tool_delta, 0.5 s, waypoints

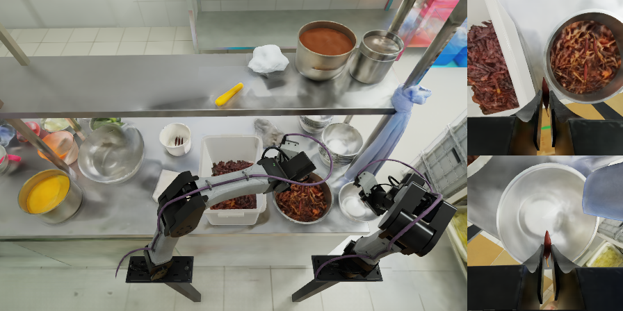R 482 968 400, -21 84 51, 73 -21 65, 9. L 138 839 434, 15 76 63, 96 3 -27, 9. Camera 1087, -1 84 54, 100 2 0

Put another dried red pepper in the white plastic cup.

R476492564502502495499 L502410486502508495497
